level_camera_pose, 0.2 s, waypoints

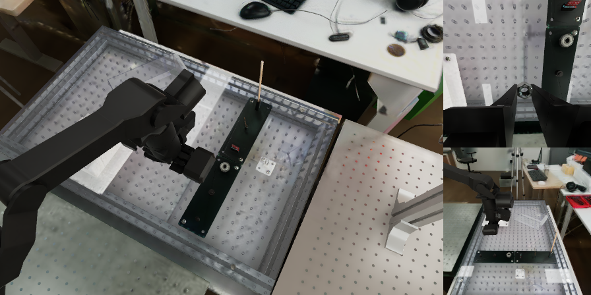R -107 595 263, 3 100 7, 89 1 -46, 15. Camera 685, 0 89 45, 100 0 0
R473649316503600507589501454015

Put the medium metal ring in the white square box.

R452651326502600506589501454002
